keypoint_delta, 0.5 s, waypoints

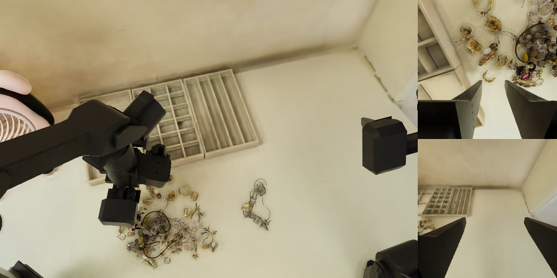R 264 433 272, -21 64 74, 96 0 27, 86. L -156 687 259, -2 100 -2, -5 -2 -100, 33. Camera 721, 0 88 48, 100 0 0

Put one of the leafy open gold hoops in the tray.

R500500500501499501501498500 L501506504485499501512499506
